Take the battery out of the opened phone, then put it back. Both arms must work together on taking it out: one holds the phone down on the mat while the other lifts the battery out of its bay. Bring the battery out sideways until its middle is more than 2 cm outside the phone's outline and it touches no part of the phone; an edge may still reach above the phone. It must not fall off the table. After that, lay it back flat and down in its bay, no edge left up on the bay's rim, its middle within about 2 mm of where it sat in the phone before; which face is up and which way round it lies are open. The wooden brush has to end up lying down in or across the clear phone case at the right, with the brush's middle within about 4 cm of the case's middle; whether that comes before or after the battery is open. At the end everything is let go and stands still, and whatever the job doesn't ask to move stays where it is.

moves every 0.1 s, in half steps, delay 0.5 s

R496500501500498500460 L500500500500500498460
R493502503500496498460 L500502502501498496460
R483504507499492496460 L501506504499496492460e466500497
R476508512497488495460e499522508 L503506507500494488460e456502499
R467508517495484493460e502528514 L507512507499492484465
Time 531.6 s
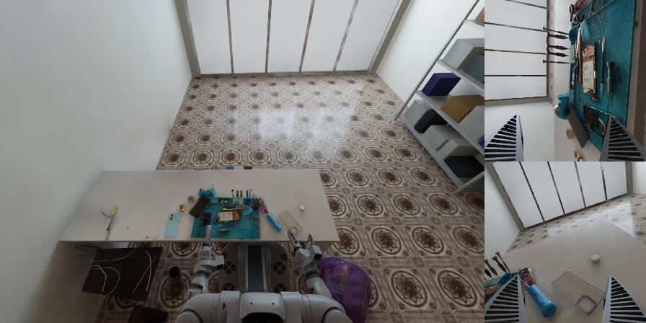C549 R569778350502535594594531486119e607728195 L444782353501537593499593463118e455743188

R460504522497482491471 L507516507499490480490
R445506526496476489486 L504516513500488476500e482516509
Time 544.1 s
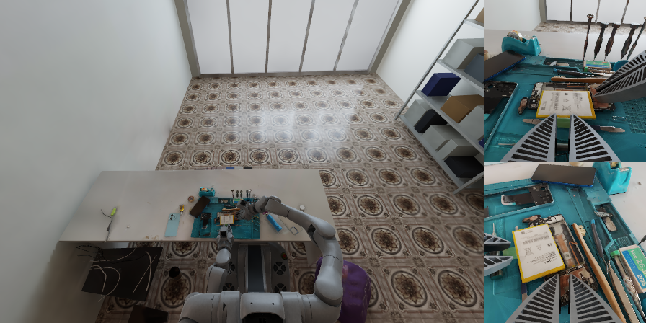C549 R476817394444580521533499594012e582742325 L460815378495557582600499506017e436778231

R503506494 L498500488
R503506496 L498500488
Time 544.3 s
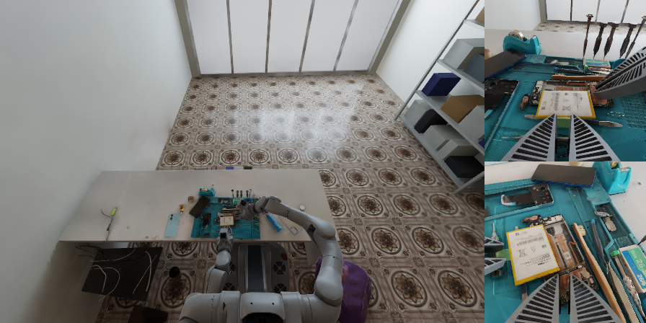C549 R476817394444580521533499594012e582742325 L461814376495557582600499506017e436777229

R503506496 L498500488
R503506494 L498500488
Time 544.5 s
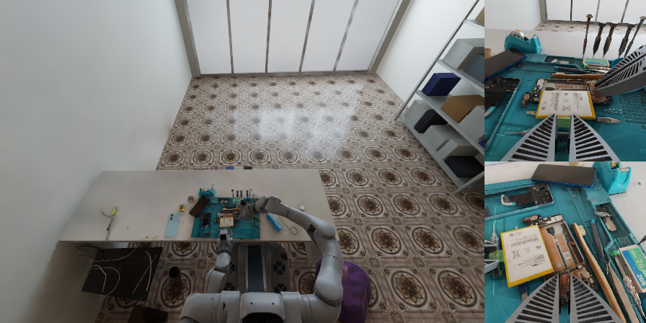C549 R476817394444580521533499594012e582742325 L461814374495557582600499506017e435776227

R503506496 L498500488
R503506496 L498502490
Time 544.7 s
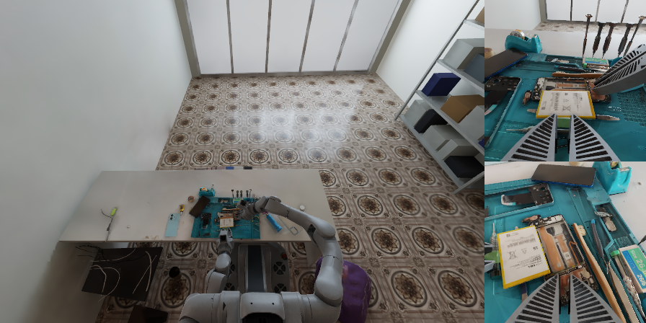C549 R476817394444580521533499594012e582742325 L461813373495557582600499506017e435776226

R503506494 L497502493
R503506496 L498502498
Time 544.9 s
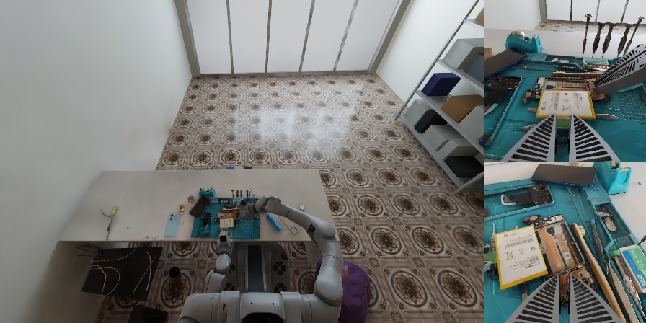C549 R476817394444580521533499594012e582742325 L461813372495557582600499506017e435775225

R503506496
R503506494 L498502498
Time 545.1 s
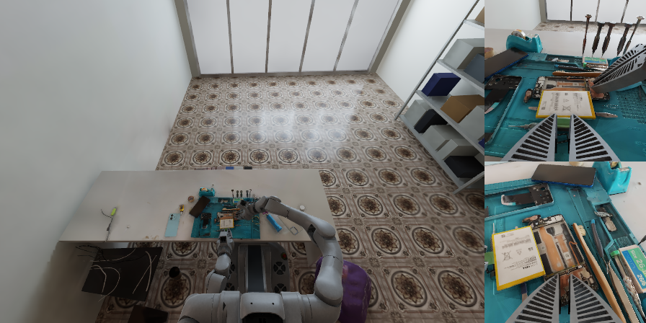C549 R476817394444580521533499594012e582742325 L461813371495557582600499506017e435775224

R503506496 L496502497
R503506496
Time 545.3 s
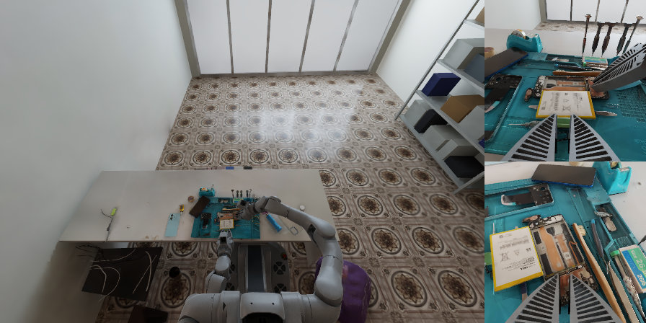C549 R476817394444580521533499594012e582742325 L461813370495557582600499506017e435774223

R503506494
R503506496
R503506496
R503506494
R503506496
R503506496
R503506494 L501504508
R503506496 L500506514
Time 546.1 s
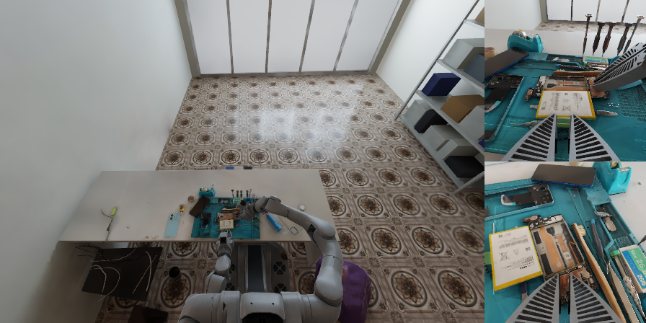C549 R476817394444580521533499594012e582742325 L460813370495558582600500507017e435774223

R503506496 L498508528
R503506494 L498510538
R503506496 L502504529
R503506496 L504502525
R503506496 L504504527
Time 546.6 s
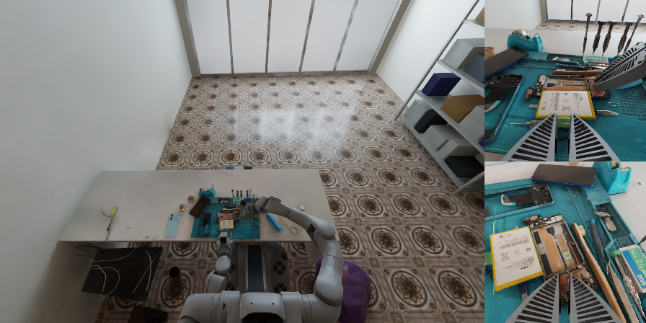C549 R476817394444580521533499594012e582742325 L461814371494558581600500507017e435775224

R503506496 L504504527
R503506494 L505502519
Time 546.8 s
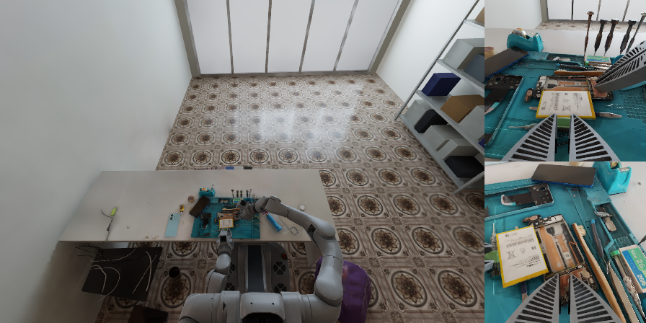C549 R476817394444580521533499594012e582742325 L460815373494558581600501507017e435776226

R503506494 L506502515
R503506496 L506502515
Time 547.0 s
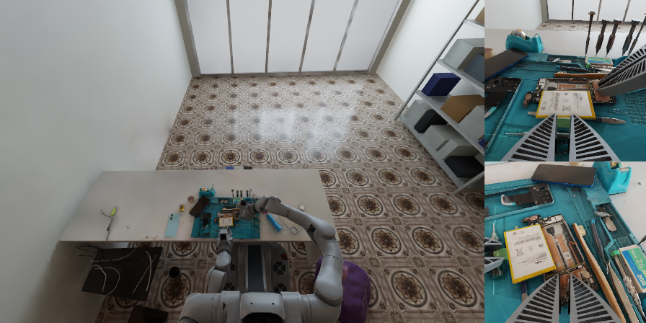C549 R476817394444580521533499594012e582742325 L459815376494558581600501507017e435777229

R503506496 L504502515
R503506494 L504502513
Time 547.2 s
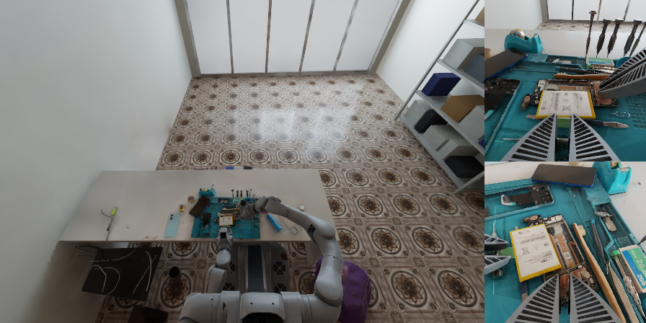C549 R476817394444580521533499594012e582742325 L459816378494558581600501507017e436778231

R503506496 L504502511
R503506496 L506502513
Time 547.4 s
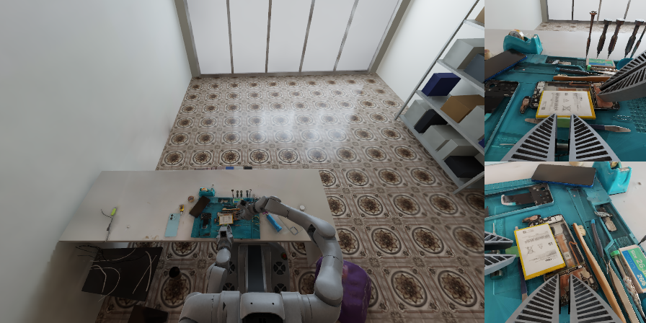C549 R476817394444580521533499594012e582742325 L459816380494558582600501507017e436778233

R503506496 L506502513
R503506496 L505500509
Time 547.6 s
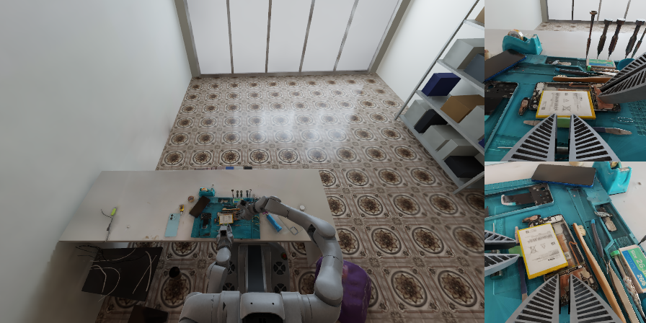C549 R476817394444580521533499594012e582742325 L459816381494558582600501507017e436779234

R503506494 L505500505
R503506494 L506500503
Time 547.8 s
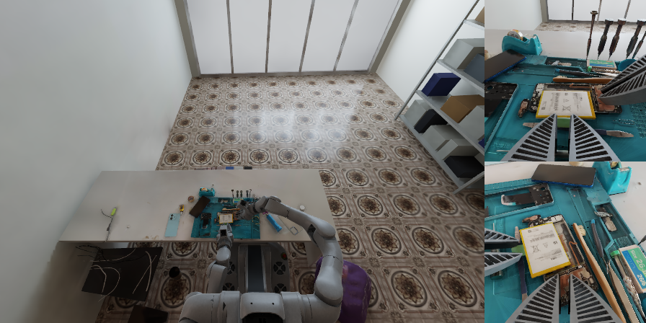C549 R476817394444580521533499594012e582742325 L459817382494558582600501507017e436779235

R503506496 L506500503
R503506496 L506500501
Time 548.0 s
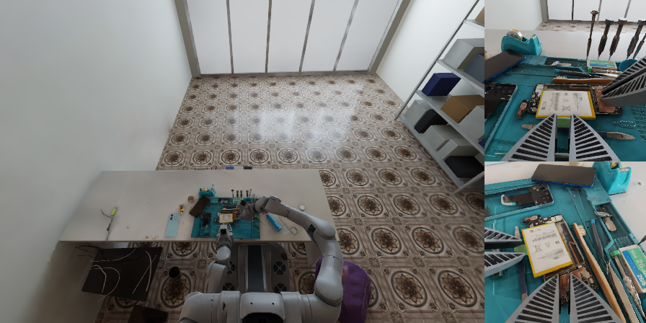C549 R476817394444580521533499594012e582742325 L459817383494558582600501507017e436779236

R503506494 L506500501
R503506496
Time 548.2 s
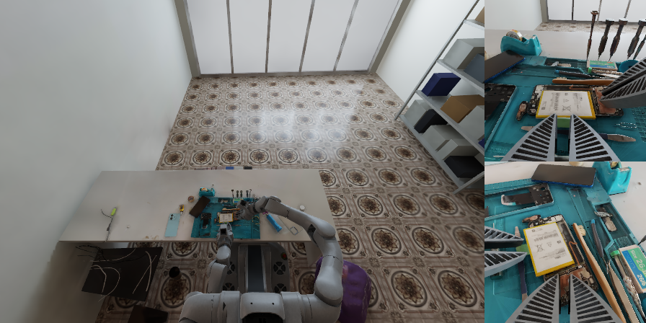C549 R476817394444580521533499594012e582742325 L459817383494558582600501507017e436780236

R503506496
R503506496
R503506496
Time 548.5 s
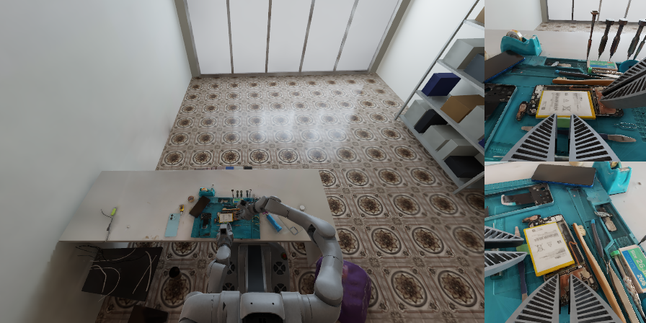C549 R476817394444580521533499594012e582742325 L459817384494558582600501507017e436780236

R503506494
R503506494
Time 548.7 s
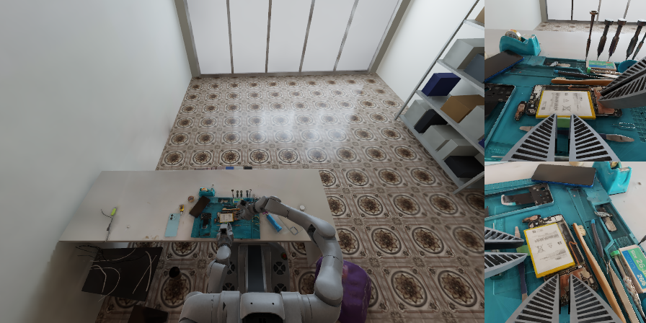C549 R476817394444580521533499594012e582742325 L460817384494558582600500507017e436780236

R503506496
R503506496 L497500504
R503506494 L497500506
R503506496 L497500508
R503506496 L496498510
R503506494 L496498512
R503506496 L498500512
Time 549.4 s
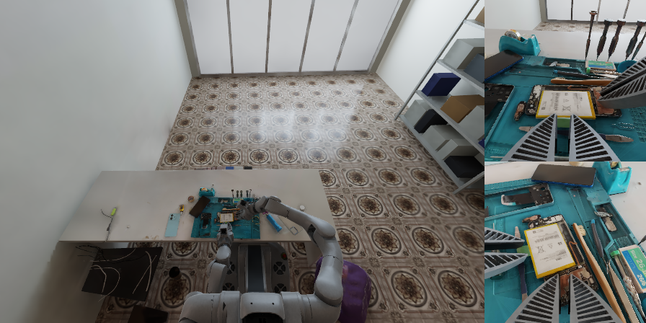C549 R476817394444580521533499594012e582742325 L460817384494558582600500507017e436780237

R503506496 L498500510
R503506496 L499500506
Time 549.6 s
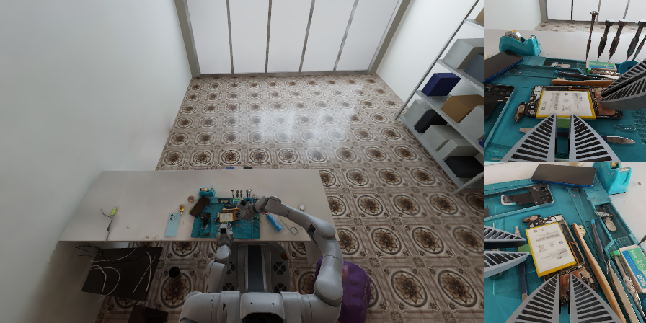C549 R476817394444580521533499594012e582742325 L459817384494558582600500507017e436780237

R503506496 L500504502
R503506494 L500508500
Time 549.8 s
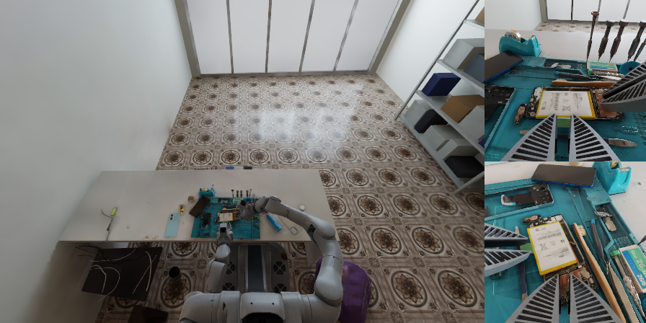C549 R476817394444580521533499594012e582742325 L459817385494558582600500507017e436780238

R503506496 L500508500
R503506496 L500508500
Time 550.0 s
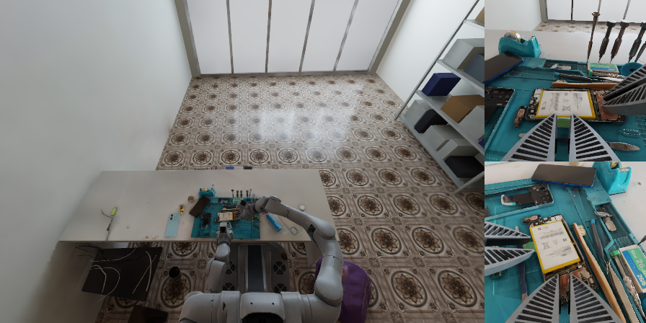C549 R476817394444580521533499594012e582742325 L459817387494558582600500507017e436780239

R503506494 L498508498
R503506494 L498506498
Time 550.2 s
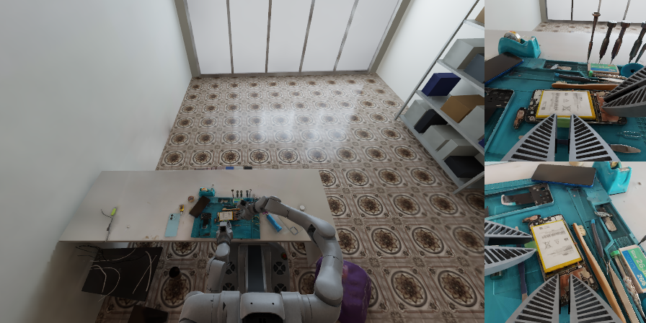C549 R476817394444580521533499594012e582742325 L459817387494558582600500507017e436781240

R503506496 L498504498
R503506496
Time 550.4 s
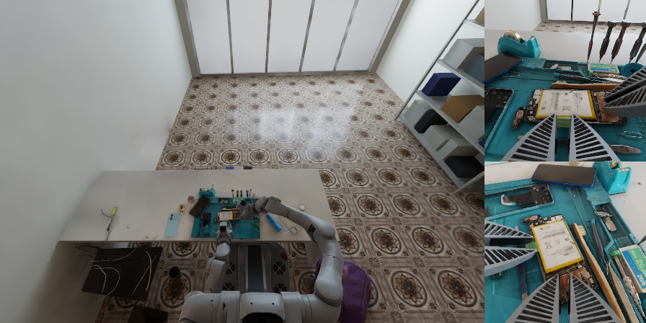C549 R476817394444580521533499594012e582742325 L459817387495557582600500507017e436781240

R503506494
R503506494
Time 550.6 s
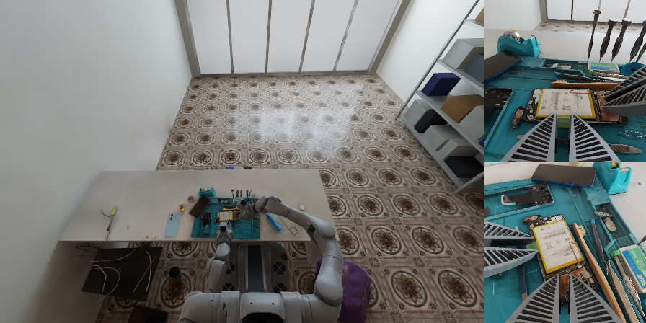C549 R476817394444580521533499594012e582742325 L459818387495558582600500507017e436781240

R503506496
R503506496
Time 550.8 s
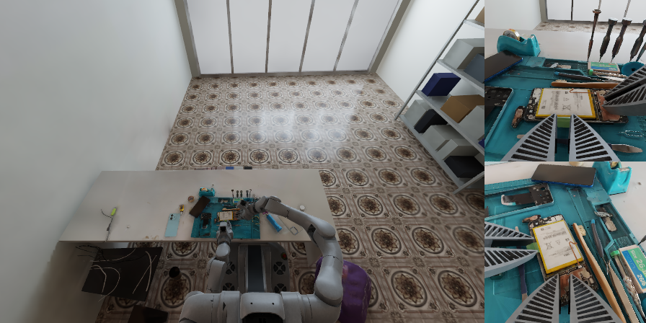C549 R476817394444580521533499594012e582742325 L459818387495557582600500507017e436781240

R503506494
R503506496
R503506496
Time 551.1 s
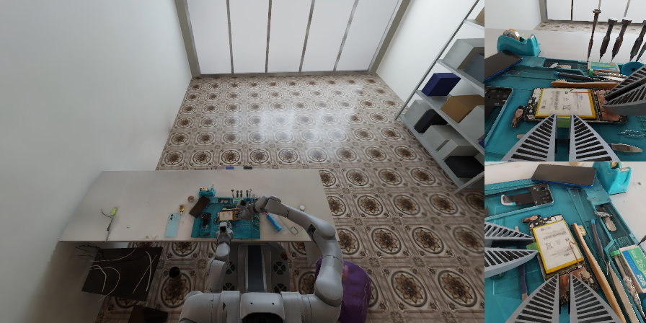C549 R476817394444580521533499594012e582742325 L459818387495557582600500507017e436780239

R503506494
R503506494
R503506496
R503506496
R503506494 L500500500500498502514
R503506496 L500500500500498502514
R503506496 L502498500500500500509
R503506494
R503506496 L502498502
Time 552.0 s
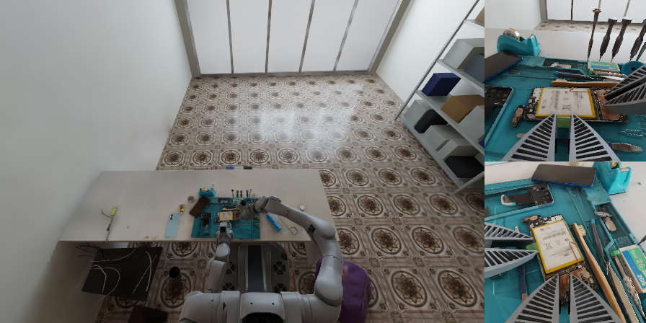C549 R476817394444580521533499594012e582742325 L459818387495557582600500507017e436780239

R503506496 L502496502
R503506494 L502496502
